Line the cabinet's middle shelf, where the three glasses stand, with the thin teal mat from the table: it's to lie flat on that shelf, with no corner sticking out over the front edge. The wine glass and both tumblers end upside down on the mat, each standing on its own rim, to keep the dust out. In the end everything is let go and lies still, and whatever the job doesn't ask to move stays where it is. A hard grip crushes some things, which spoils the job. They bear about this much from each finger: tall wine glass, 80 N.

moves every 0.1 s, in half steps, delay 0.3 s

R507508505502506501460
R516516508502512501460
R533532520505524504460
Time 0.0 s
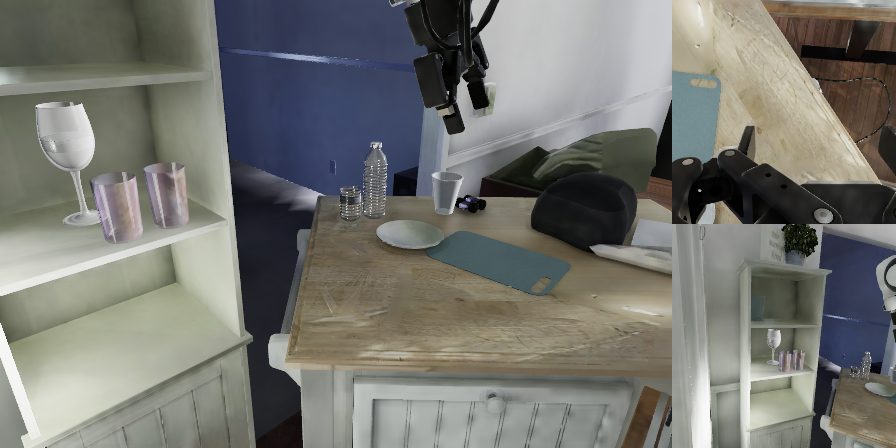C524 R547535400539592497443521420089e604467318

R547546529508534507460
R559558536510542508460
R565562536512548509469
R551548524510538508478
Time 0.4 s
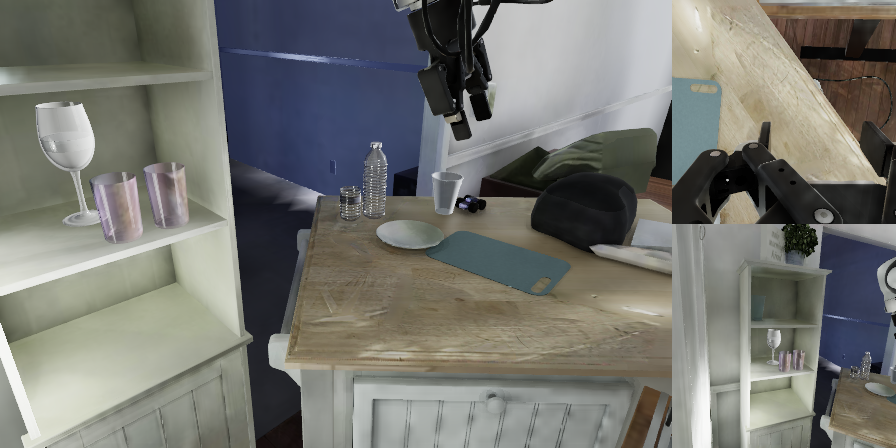C524 R549537401538592495439522424063e604467318

R551546522512538509487
R551548522513540510500
R544538515512534509500
R549544517511538511500
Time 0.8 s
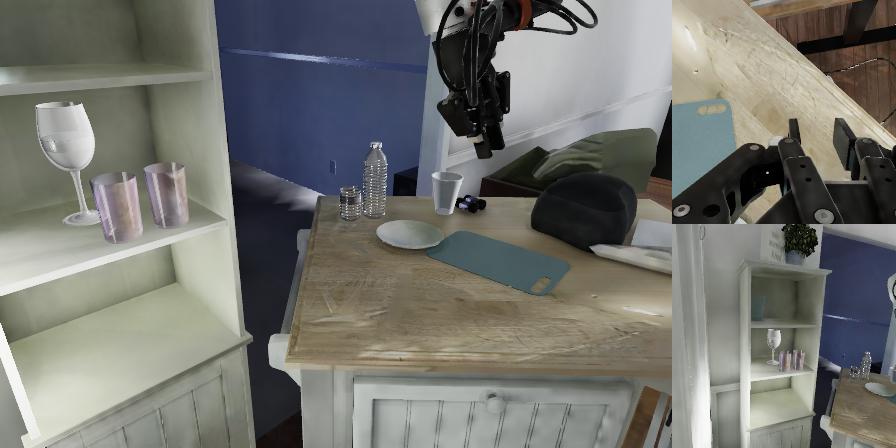C524 R557546408535593491424523439029e604467318

R554548521511542511500
R543538517509534510500
R547544518509538510500
R547548523511542511500
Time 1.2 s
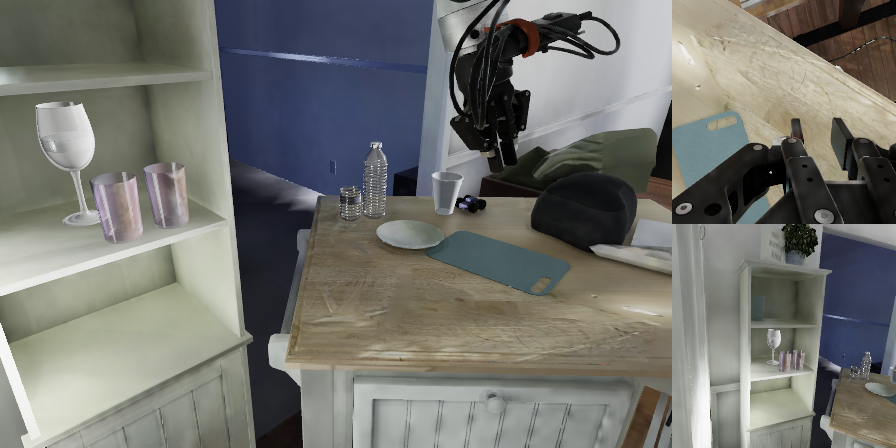C524 R564553412531595490414523454027e605467318

R538540517509536510500
R543546521509538510500
R546550525509542510500
R537542521507536509500
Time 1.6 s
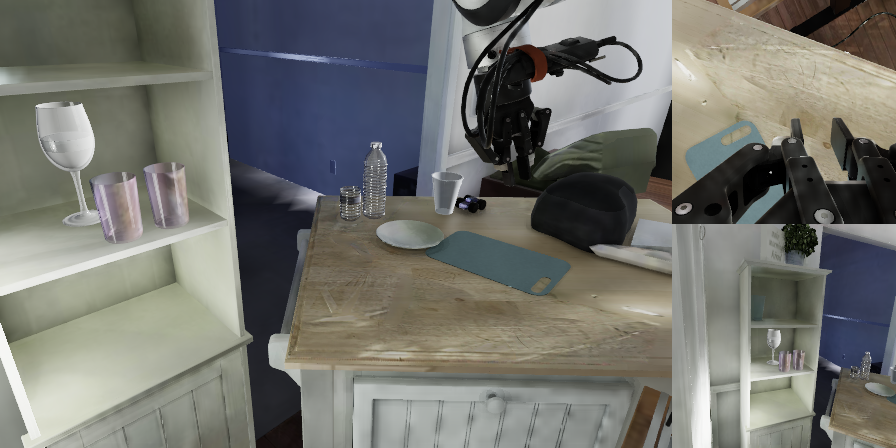C524 R572559416526596489407522472027e606467318

R542548525507538509500
R545554528509542510500
R535544525508536507500
R542550525508538507500
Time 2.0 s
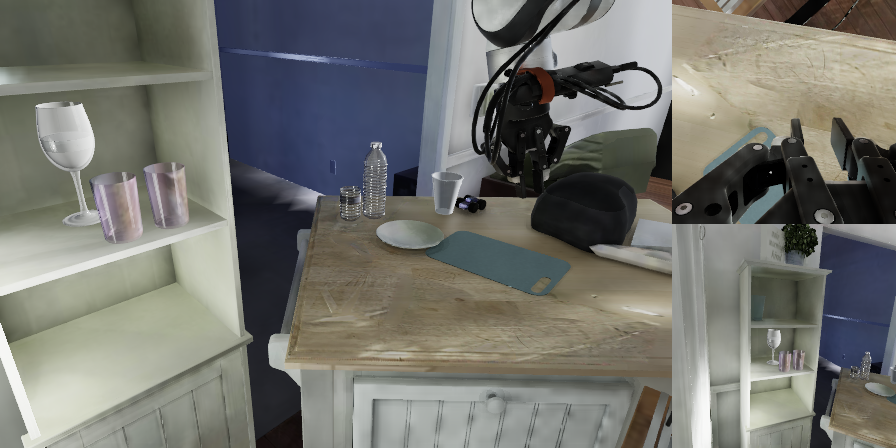C524 R579566419521597489403520489027e606467318

R547554529509542510500
R537544525507536509500
R545548528507538509500
R548552532509542510500
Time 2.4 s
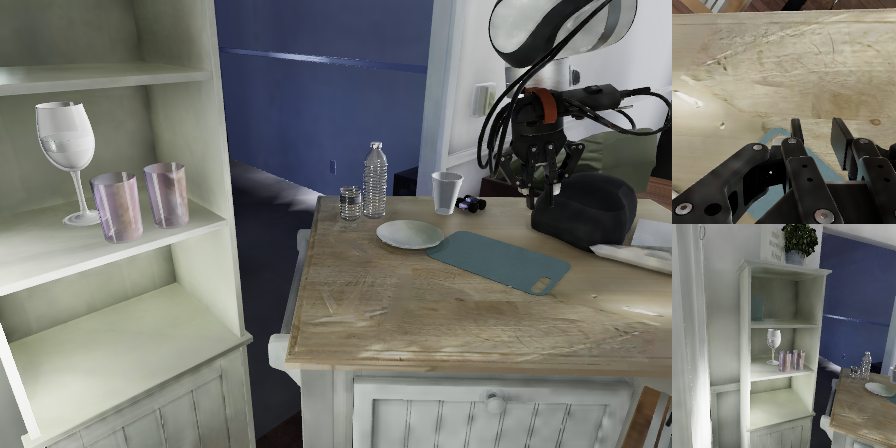C524 R586573423516598490402517507027e605467320

R537544525508536507500
R543550528508538507500
R546554531508542507500
R538546528506536507500
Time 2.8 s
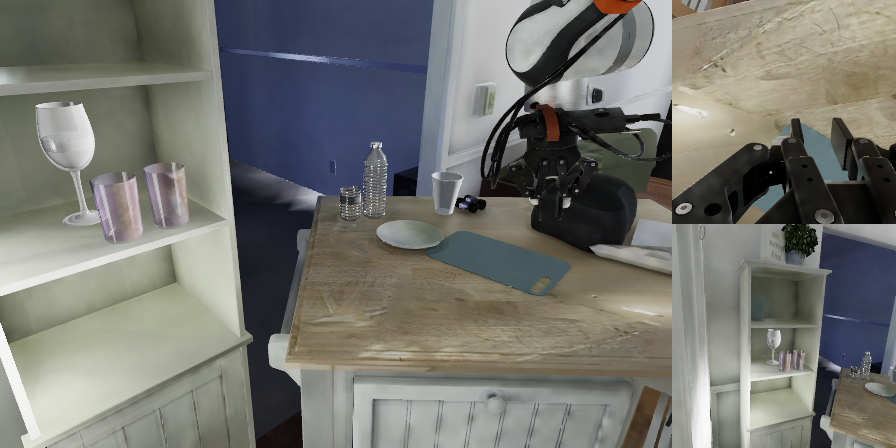C524 R593580428511599492404513525027e604467324

R544552530506538507500
R546558535508540507500
R542556534508536507500
R544566537506534507500
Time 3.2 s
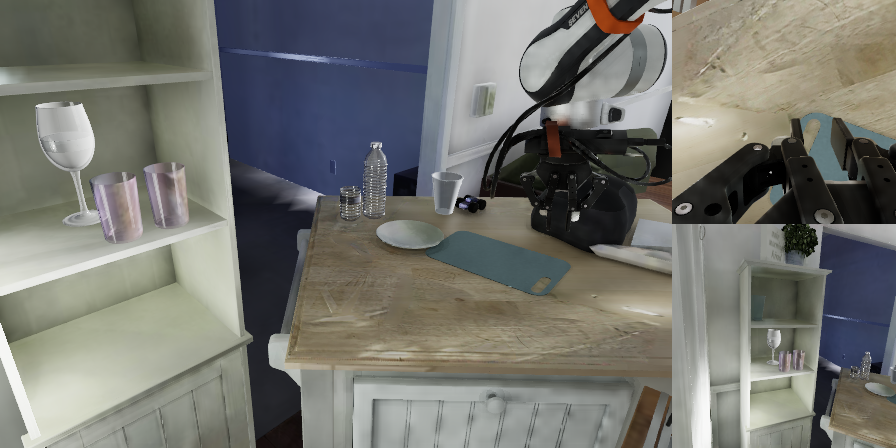C524 R600587432507600494410509542027e603467329

R540572540506534507500
R541578544506534507500
R532558534503526503500
R526562538502518501500
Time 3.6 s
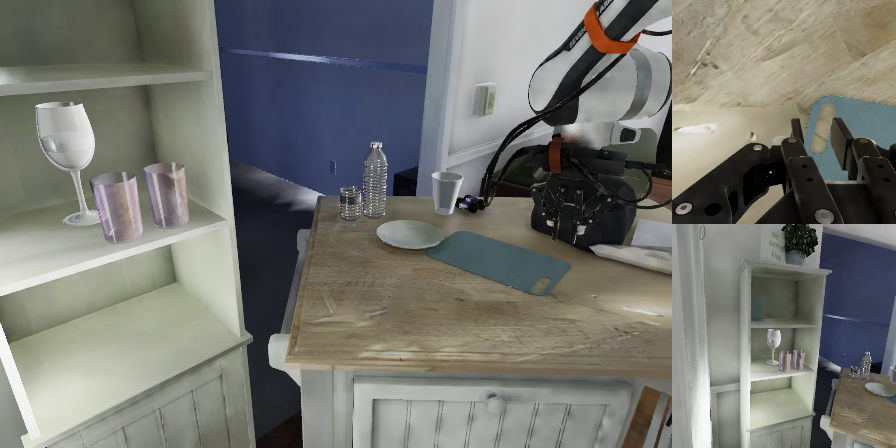C524 R606595436503600497418504557027e601467336

R519562544502512501500
R516564547502510501500
R517564543
R514556540
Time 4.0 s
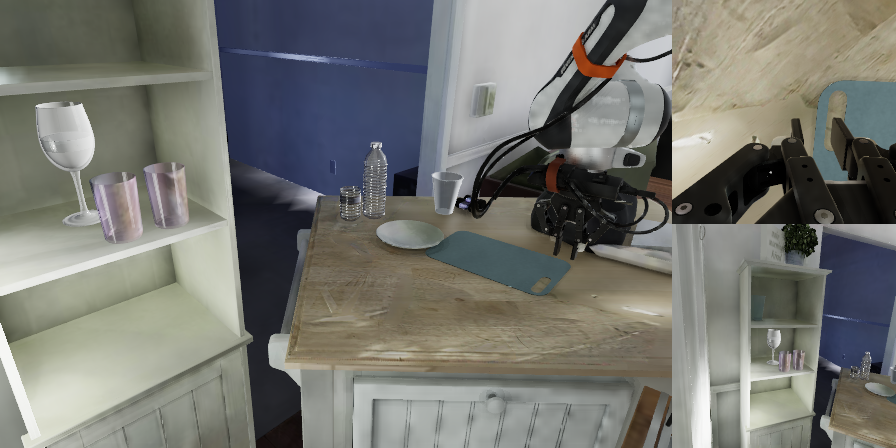C524 R610605440501600499425501566027e598469346

R509546536
R507536531
R506528528
R506522524
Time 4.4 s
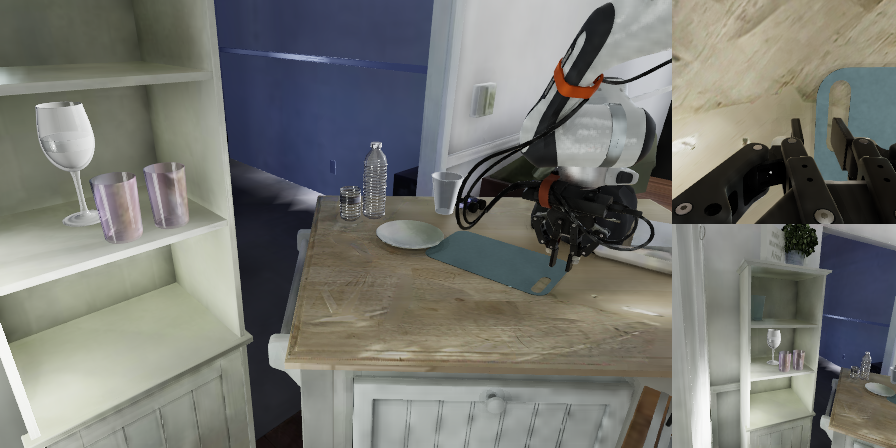C524 R612614444501600499428501569027e595473355

R506520522
R505518521
R505518521
R503516519
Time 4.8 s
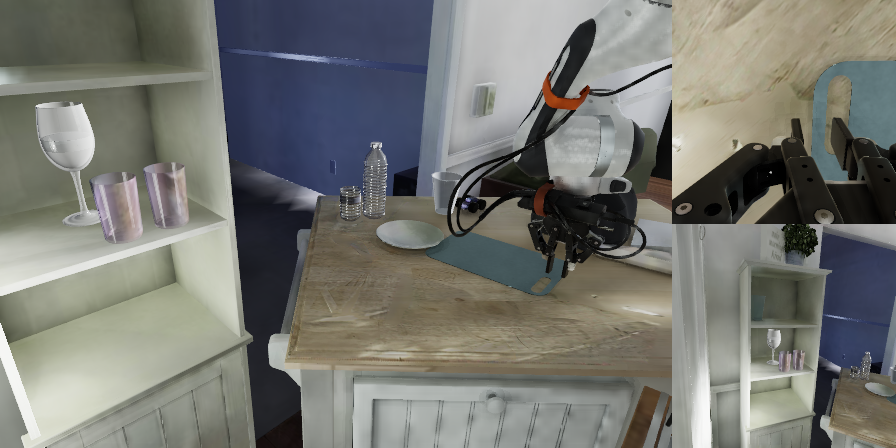C524 R612618447502600499428502569027e593475361

R504512517
R504506512
R504502512
R502500512
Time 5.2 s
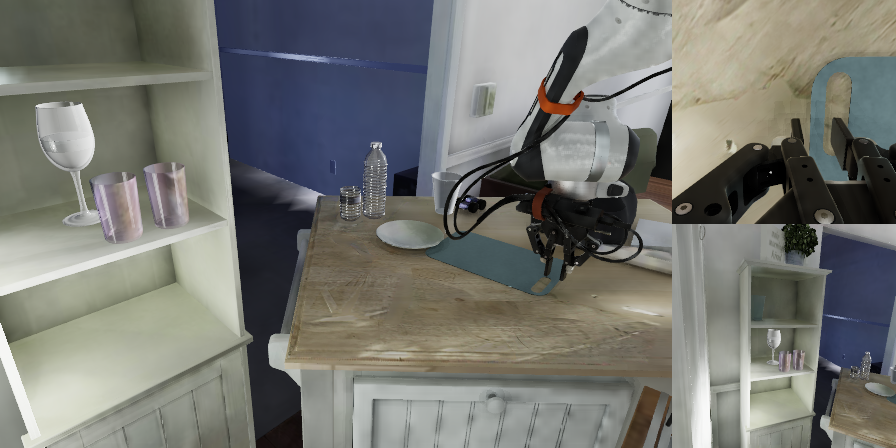C524 R612621448502600499428502569027e592477363

R503500510
R503500508
R502502505
hold
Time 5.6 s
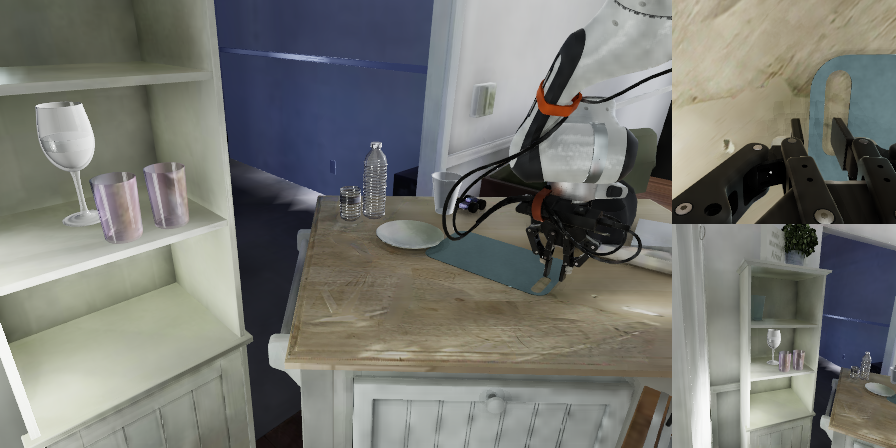C524 R612621449501600499428502569027e592477364

hold
hold
hold
hold
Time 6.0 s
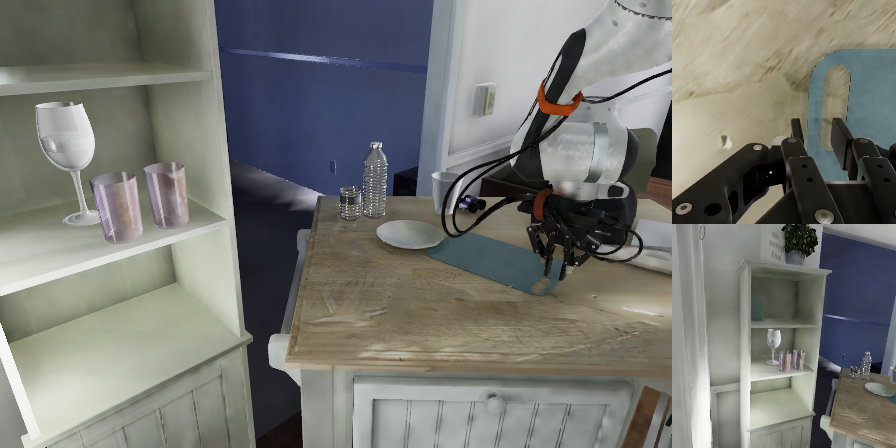C524 R613621450501600500427501569027e593477365

hold
R498504499
R498510499
R496512499
R497516497
R497520497
R499516497
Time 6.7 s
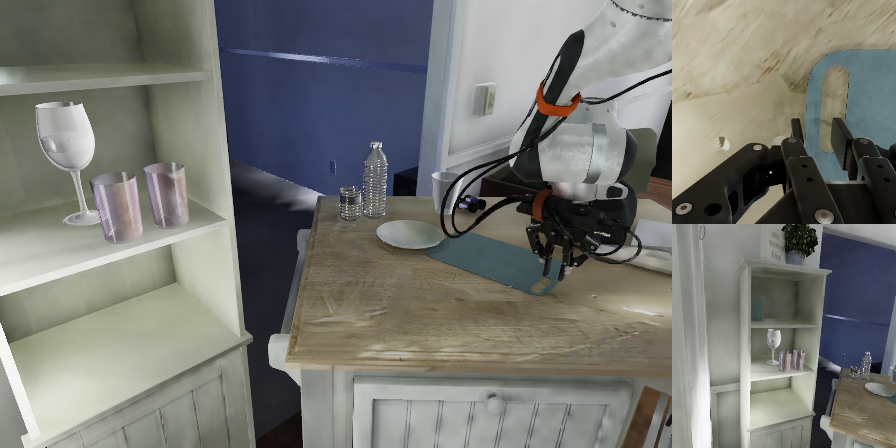C524 R612622450501600500428501569027e592478365

R499514497
R501514498
R501512498
R501510498
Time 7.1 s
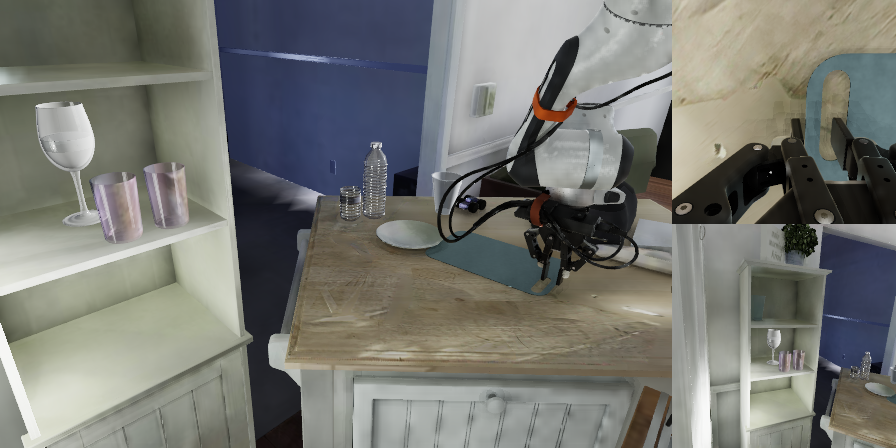C524 R612624450501600500428501569027e592479367

R500510500
R500510500
R500510500
R500510500
